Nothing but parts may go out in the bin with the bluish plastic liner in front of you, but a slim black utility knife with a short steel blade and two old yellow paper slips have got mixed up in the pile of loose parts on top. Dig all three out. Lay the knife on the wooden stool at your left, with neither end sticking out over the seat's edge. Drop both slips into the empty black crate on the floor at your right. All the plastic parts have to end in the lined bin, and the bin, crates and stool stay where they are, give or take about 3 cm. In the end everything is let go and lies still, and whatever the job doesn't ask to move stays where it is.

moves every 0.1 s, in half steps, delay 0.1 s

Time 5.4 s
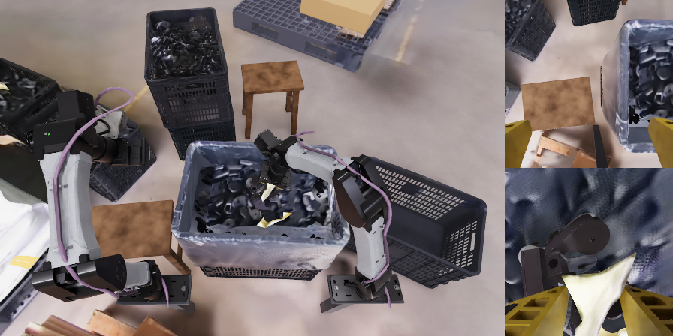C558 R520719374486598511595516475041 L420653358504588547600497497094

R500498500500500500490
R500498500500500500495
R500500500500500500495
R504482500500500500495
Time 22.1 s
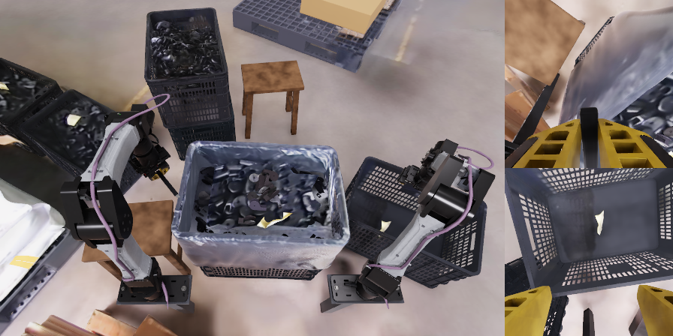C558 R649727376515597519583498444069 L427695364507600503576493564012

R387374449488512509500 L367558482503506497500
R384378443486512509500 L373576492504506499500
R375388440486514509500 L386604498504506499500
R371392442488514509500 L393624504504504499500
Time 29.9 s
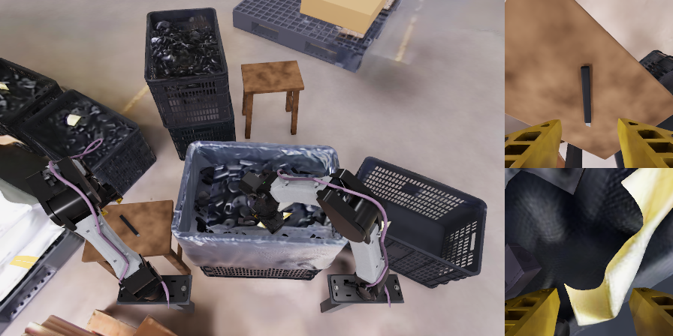C558 R516733343493600496569501428054 L376740357508600503569493572045

hold
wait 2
R503502501499500498495
R503504501499500498495
R502502499499500498490
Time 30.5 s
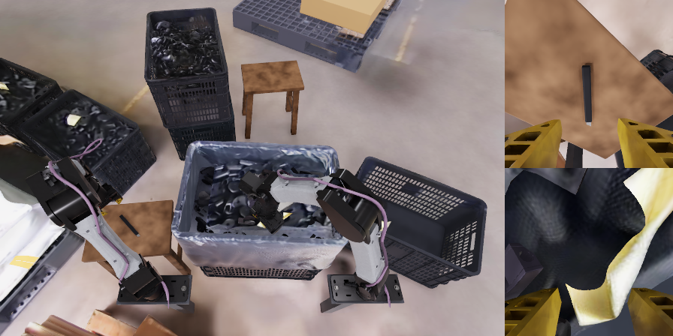C558 R516733343493600496569502428051 L376740357508600502569493572045

R504502499499500498490
R505502496499500498490
R505502496499500498490
R505502496499500498495
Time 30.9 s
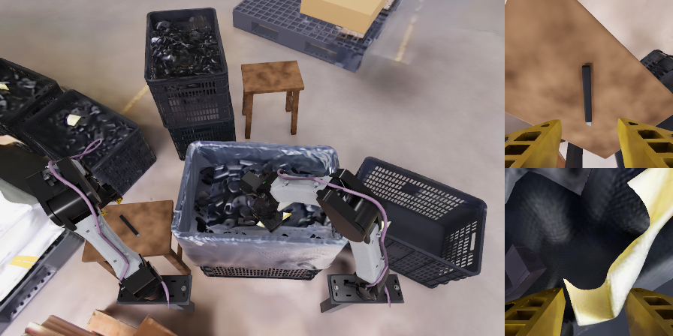C558 R516733343492600496569502428045 L376740357508600502569493572045

R505502496499500498495
R505486496499500498495
R505468496499500498505
R507450497
R508434499
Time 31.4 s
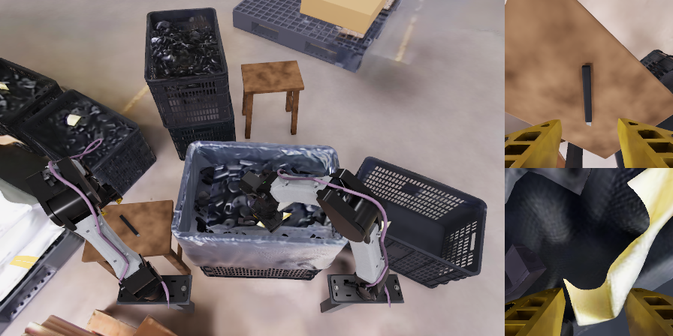C558 R516733343493600496569502427045 L376740357508600502569493572045

R515408505
R519384512
R530364517504498505500
R539356517503496503500
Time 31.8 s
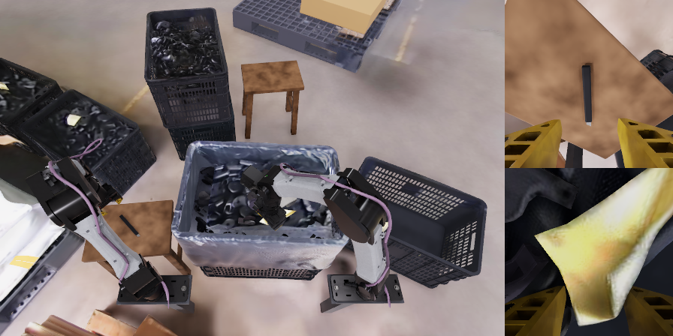C558 R519725344495600494567499426045 L376740357508600502569493572045

R543368512503494501500
R546382504500492500500
R536414493499492498500
R522440490500492500500
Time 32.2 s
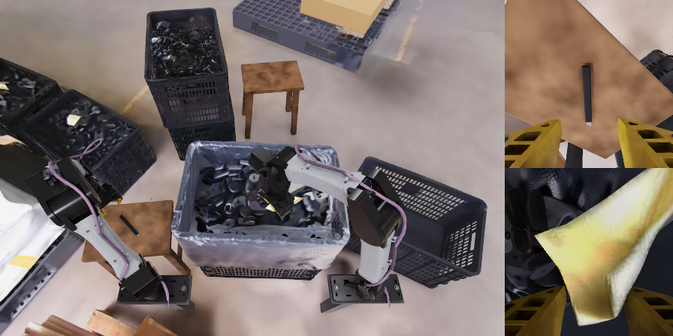C558 R524710348494600495566501425045 L376740357508600502569493572045

R510456488503492501500
R505460490503494503500
R502460493504494505500
R500460494506494504500
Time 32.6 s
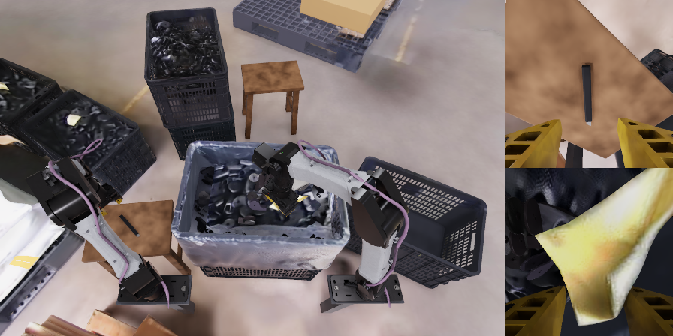C558 R526708348496600493567498425045 L376740357508600502569493572045

R499464496506494504500
R497474499504496505500
R497490499
hold
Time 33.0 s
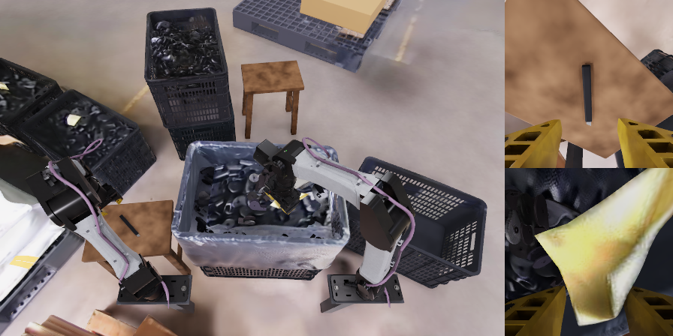C558 R526703348493600496568501427045 L376740357508600502569493572045

R497504499
R498504501
R498504501
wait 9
R519496504501500497500
R537490507
R571478514502500495500
R603466517504500494500
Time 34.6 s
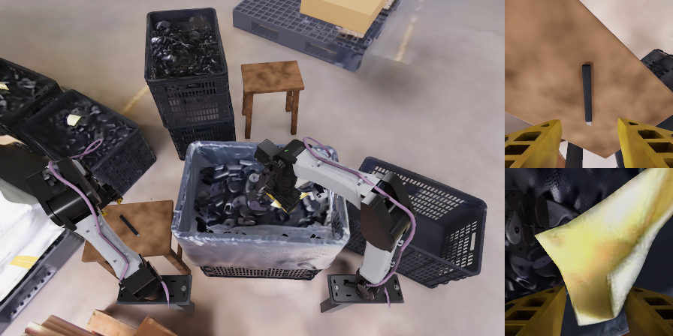C558 R527703348493600496569501427045 L376740357508600502569493572045

R634450520508500493500
R653442521508496488500
R666448521508494486500
R672456519506492483500
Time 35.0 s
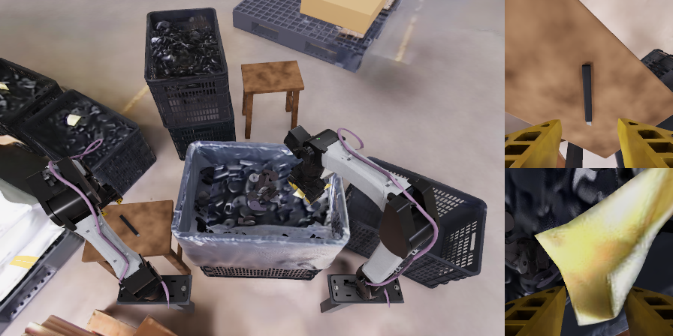C558 R546696354493600500565505424045 L376740357508600502569493572045

R672472514504488483500
R670482515504486483500
R668490516503486484500
R667494518504484483500
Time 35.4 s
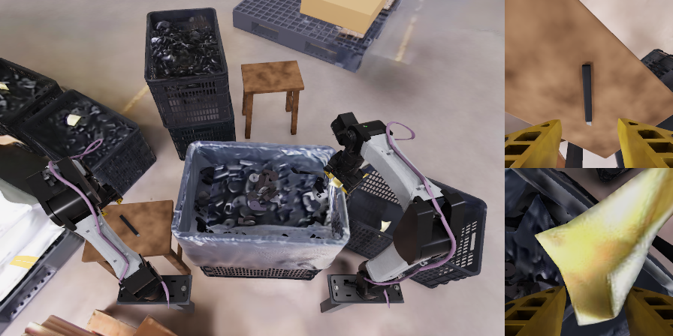C558 R574691360497600504564505423045 L376740357508600502569493572045

R664502521505484485500
R662506527507484485500
R659524532510484486500
R657540541510484486500
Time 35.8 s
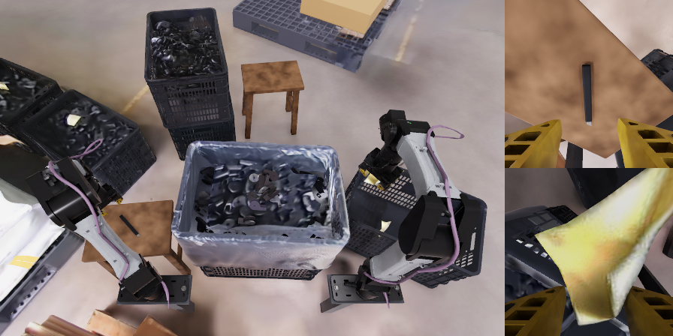C558 R601691362502600505564503423045 L376740357508600502569493572045

R650560546511484485500
R644574548511484485500
R635594545513486484500
R630608543513488484500
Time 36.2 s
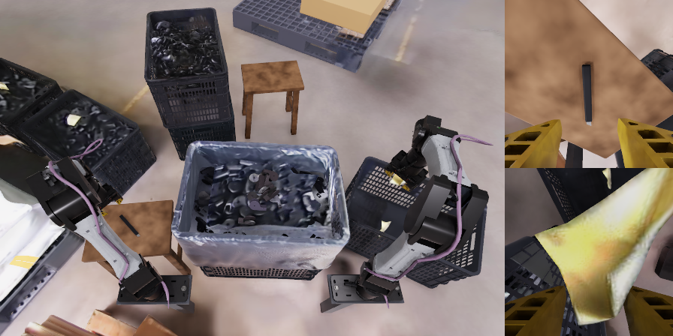C558 R624701366505599509565503424045 L376740357508600502569493572045

R618620541513490484500
R615624544515490484500
R611626546517492483500
R611626546519494482500
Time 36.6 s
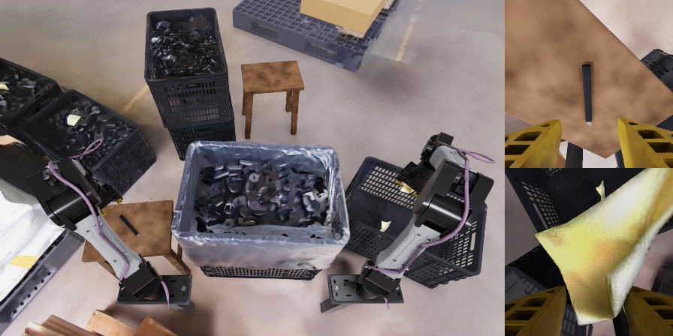C558 R641722369509599510567502426045 L376740357508600502569493572045

R611626544520494484500
R611626544520494484500
R609618544520496484500
R611606550521496483500
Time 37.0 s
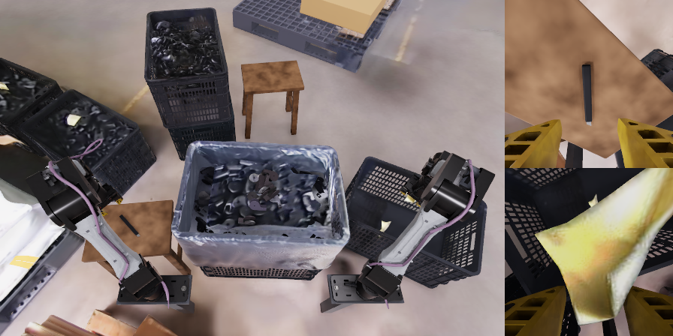C558 R656745371512598513568501426045 L376740357508600502569493572045

R598580551521496483500
R585564545520496484500
R561542537515496488500
R545528530514496491500
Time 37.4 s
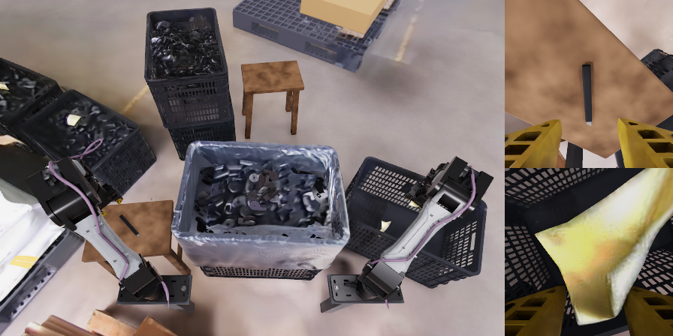C558 R669760375517597518568502427045 L376740357508600502569493572045

R527514522511496494500
R519506516509498495500
R513504512505500496535
R512502510506500498535
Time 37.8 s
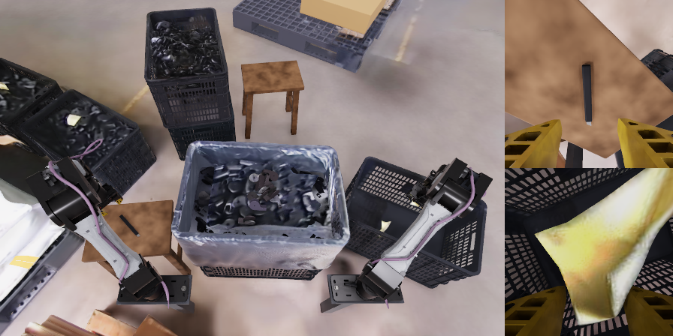C558 R671762377519596521569502428052 L376740357508600502569493572045

R512504510506500498521
R509504507
R508504505
R506502504
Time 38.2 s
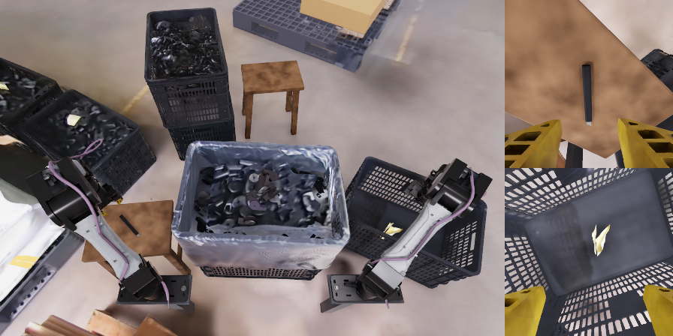C558 R672763378520595522569503428080 L376740357508600502569493572045

R503502503
hold
hold
hold
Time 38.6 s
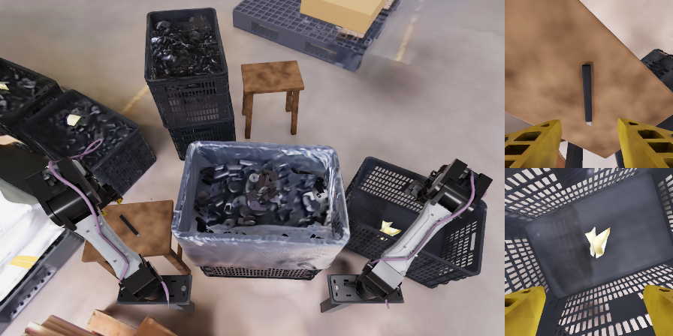C558 R673763378520595524569503428080 L376740357508600502569493572045

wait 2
R496480495
R492462490
R489426489
R489392487
R495372493
R497376497
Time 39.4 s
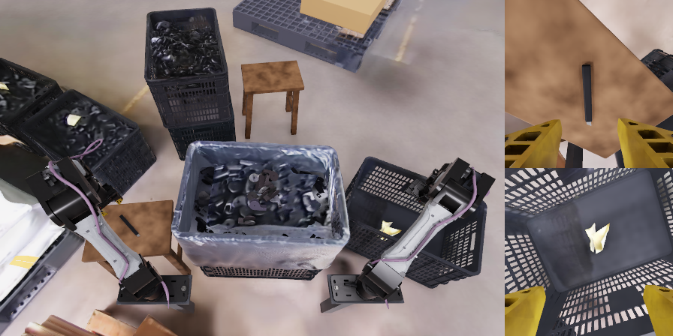C558 R672756377519595523569503428080 L376740357508600502569493572045

R490422491
R485462484495500504500
R485484484493500505500
R489484487
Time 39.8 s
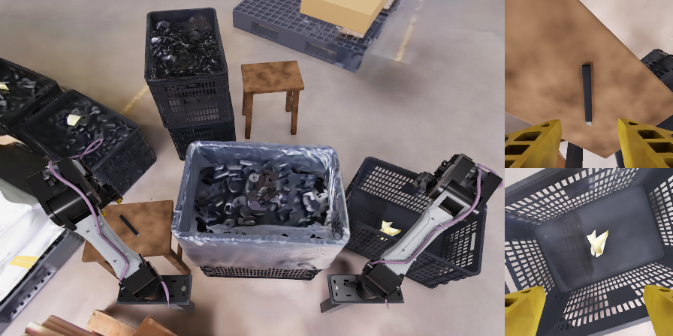C558 R673745378521595525569503428080 L376740357508600502569493572045

R493482492
R496480495
R497480497
R500480500
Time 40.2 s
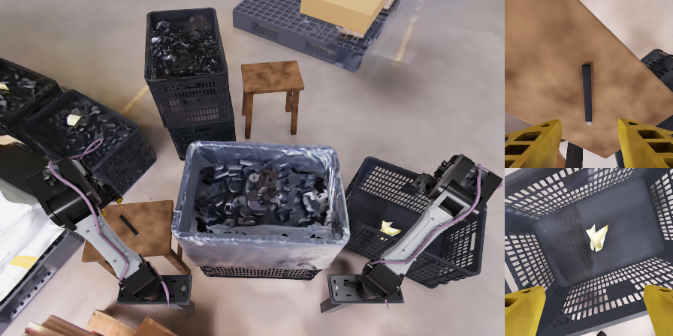C558 R671746376519596522569503428080 L376740357508600502569493572045

R501484502
R500492500
hold
R497506497
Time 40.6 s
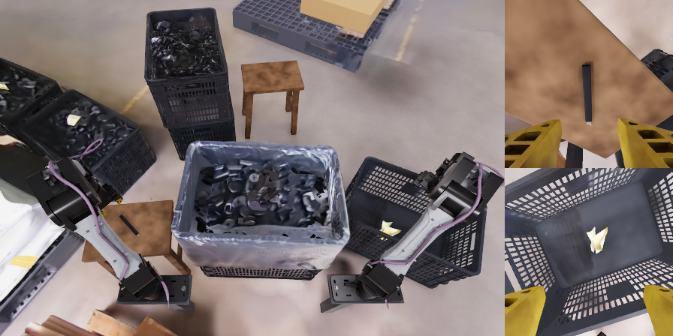C558 R672743377520595524569503428080 L376740357508600502569493572045

R497506497
R499506498
R499504498
hold
hold
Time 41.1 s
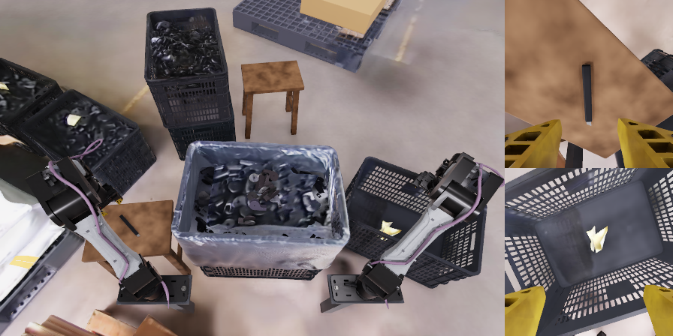C558 R671743377520595523569503428080 L376740357508600502569493572045

hold
hold
hold
hold
